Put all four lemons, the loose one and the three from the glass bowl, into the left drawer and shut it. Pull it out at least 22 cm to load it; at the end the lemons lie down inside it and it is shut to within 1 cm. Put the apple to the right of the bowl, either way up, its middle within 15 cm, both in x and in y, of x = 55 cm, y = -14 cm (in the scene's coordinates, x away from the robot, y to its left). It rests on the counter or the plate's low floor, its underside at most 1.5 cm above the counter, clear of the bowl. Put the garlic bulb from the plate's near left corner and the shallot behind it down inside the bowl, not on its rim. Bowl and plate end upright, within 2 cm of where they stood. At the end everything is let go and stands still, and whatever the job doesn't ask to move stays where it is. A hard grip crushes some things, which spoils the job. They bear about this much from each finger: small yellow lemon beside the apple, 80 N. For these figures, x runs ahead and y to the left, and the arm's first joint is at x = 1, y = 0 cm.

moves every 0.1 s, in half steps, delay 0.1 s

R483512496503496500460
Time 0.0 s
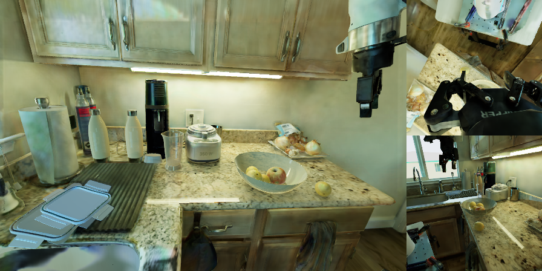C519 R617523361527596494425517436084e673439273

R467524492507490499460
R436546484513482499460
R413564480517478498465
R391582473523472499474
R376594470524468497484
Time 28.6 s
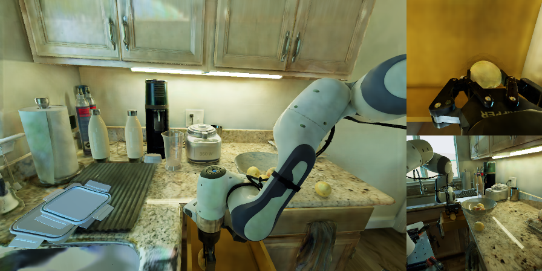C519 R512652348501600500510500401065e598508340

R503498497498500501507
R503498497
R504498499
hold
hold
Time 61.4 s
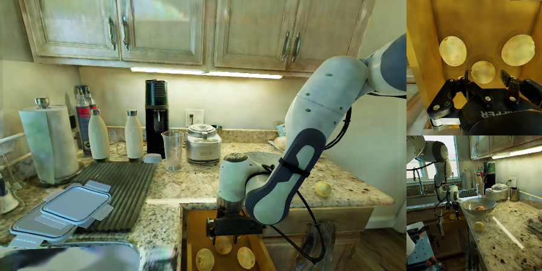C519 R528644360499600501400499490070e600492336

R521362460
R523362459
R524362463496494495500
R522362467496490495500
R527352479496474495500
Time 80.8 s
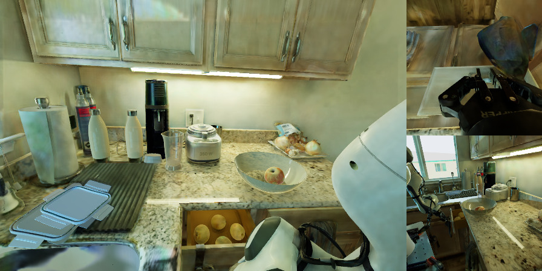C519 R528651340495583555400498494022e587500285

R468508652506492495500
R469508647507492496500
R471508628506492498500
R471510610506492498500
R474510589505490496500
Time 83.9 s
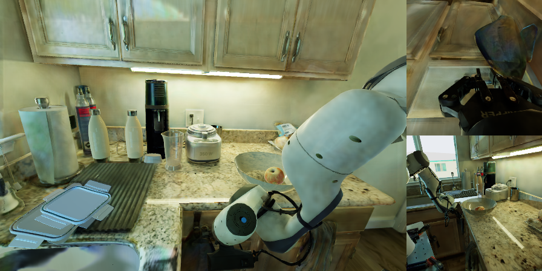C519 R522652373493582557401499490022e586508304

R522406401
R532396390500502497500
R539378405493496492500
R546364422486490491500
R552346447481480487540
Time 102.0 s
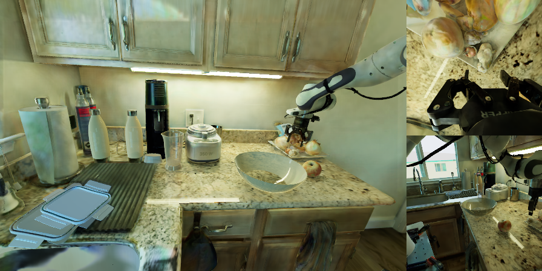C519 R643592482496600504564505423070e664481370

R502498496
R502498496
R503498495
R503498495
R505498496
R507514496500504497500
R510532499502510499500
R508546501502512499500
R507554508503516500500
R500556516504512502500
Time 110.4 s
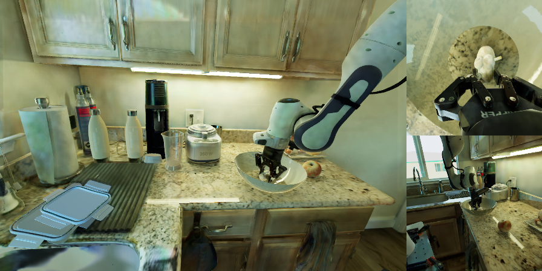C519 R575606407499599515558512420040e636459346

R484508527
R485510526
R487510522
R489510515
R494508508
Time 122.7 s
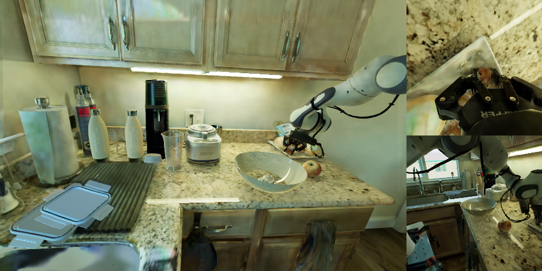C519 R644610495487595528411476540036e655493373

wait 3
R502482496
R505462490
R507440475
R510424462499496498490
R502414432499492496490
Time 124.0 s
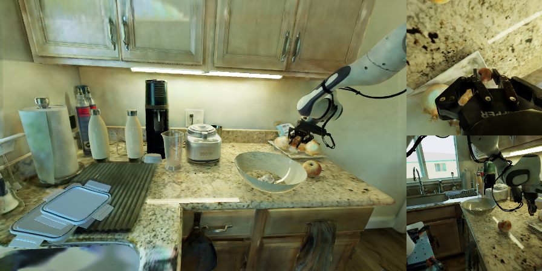C519 R640591479487595528408478534036e654470361

R414450328499474487490
R419454334501476486490
R421458343501480486490
R421458349501484486490
R415462354501486489490
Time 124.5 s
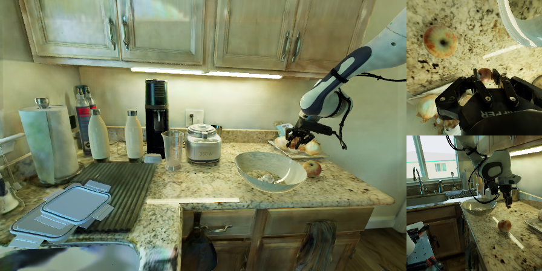C519 R621583449490596525402485515036e648453343

R413462358502486490490
R412470362502486490490
R411476365502484490490
R411490371504482489490
R409502375504480489490
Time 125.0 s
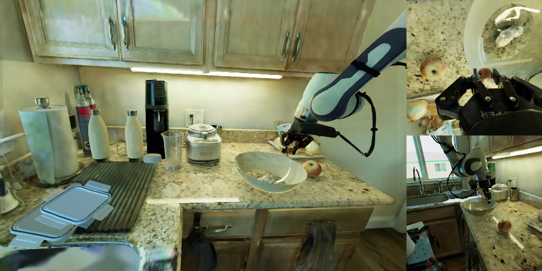C519 R601580420493597523400493501036e646444328

R415536388504480489490
R420564400503482492490
R446598441503486492490
R466624476503488492490
R485624516505494493490
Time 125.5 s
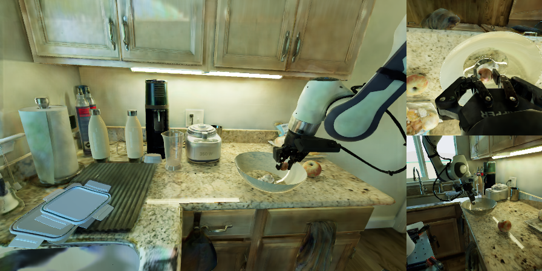C519 R586588396495597522401499484036e641444323

R493618541503498495490
R494596553505502496490
R488574559506504498490
R486548557506504498490
R487528552506506498490
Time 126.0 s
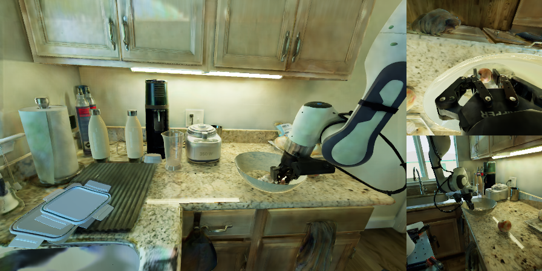C519 R586605394496598521402501480036e630452330

R490518543506506498490
R493512538506506498490
R495510536506506498490
R495510536506506498490
R494510532
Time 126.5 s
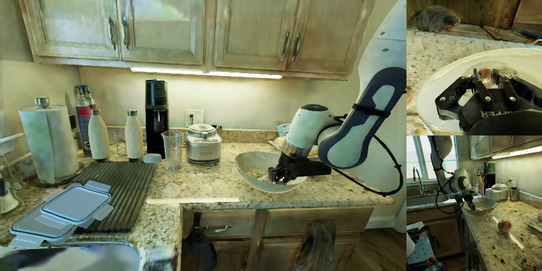C519 R585607397497597523402501481036e628454332

R491508524
R493506514
R497502505
hold
R503496497
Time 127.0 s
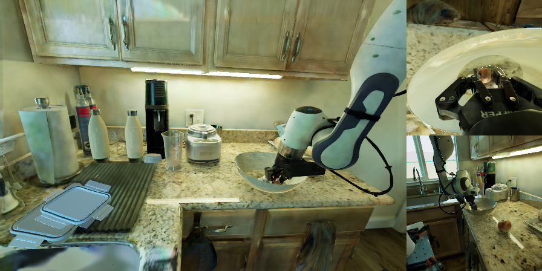C519 R584609401498597525402502483036e625457333

R505494496
R503494495
R503494495
R503494495
R503494495
R503494495
R503494495
R503494495498498501514
R503496495498498501512
R502498496498498501512
R503500497497498500506
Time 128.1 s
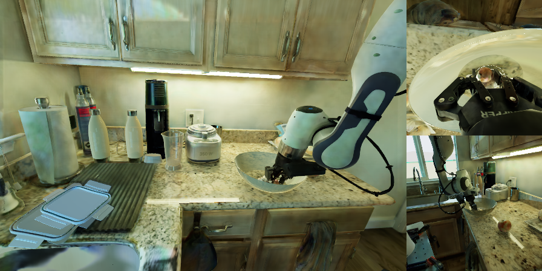C519 R584608400498597525401502483045e626456333

hold
hold
hold
hold
hold
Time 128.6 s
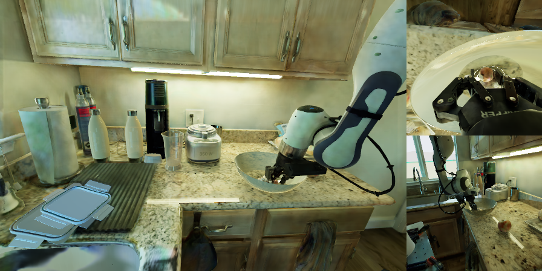C519 R584608400497597524402501482048e627456333

hold
hold
hold
hold
hold
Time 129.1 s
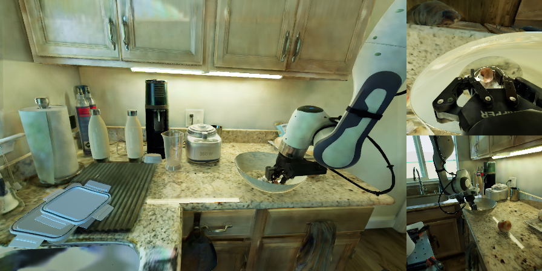C519 R585608400497597523402502482048e627456334

R497500503
R497500503
R497500503
hold
hold
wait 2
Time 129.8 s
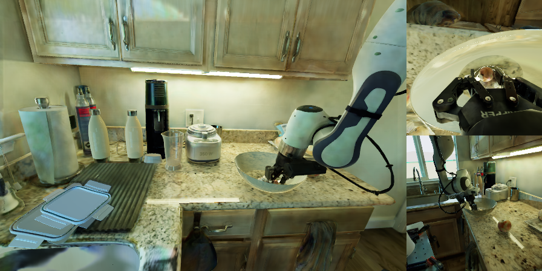C519 R584608400498597523402502482048e627456333

R499484496
R501466492
R501432483
R503406473
R507376454
R513356436
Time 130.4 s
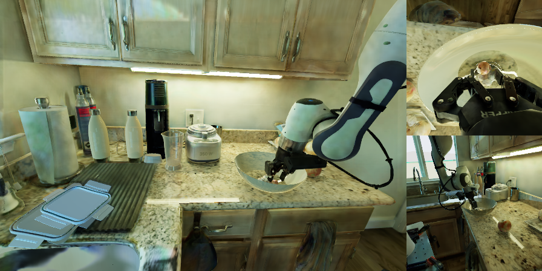C519 R583600400498597524402503482048e632451329

R517352416
R519352404
R522374401500500503536
R524392402500502503536
R522422419500504503533
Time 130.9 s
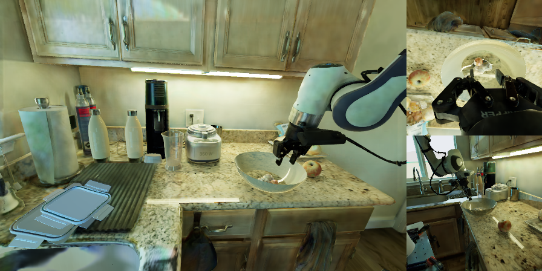C519 R584575389498597524402503481055e649439314

R519444433501504502524
R514468456503506503515
R510488472503506503507
R508500485501506502500
R505504490
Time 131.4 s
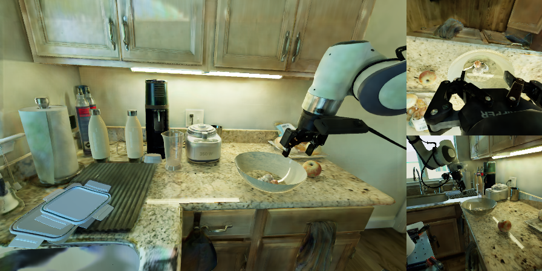C519 R586566380498597524402503480083e661436304

R503504495
R502504496
R502504496
hold
hold
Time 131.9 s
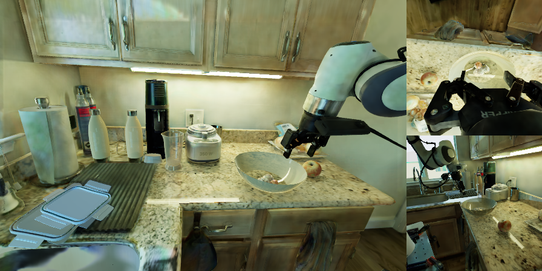C519 R586566379499597524402503482083e661436304

hold
hold
hold
hold
hold
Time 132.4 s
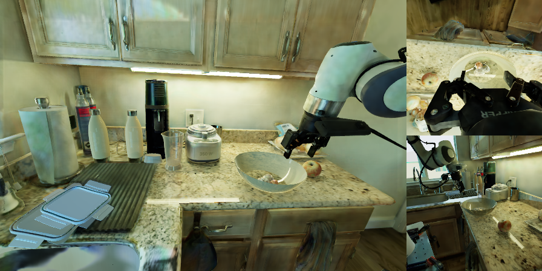C519 R587566379499597524402503483083e662436304

hold
hold
hold
hold
hold
hold
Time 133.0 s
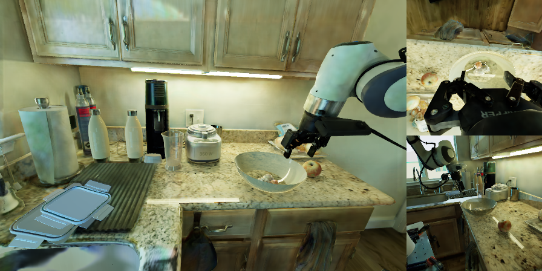C519 R586566379498597524402502483083e662436304

hold
hold
hold
hold
hold
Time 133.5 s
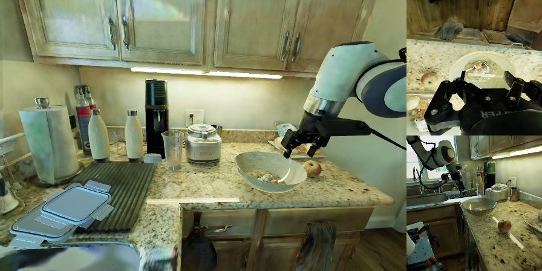C519 R586566379498597524402502483083e662436304

hold
hold
hold
hold
hold
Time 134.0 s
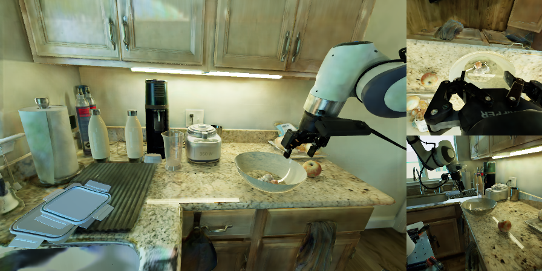C519 R586566379498597524402502483083e662436304

done
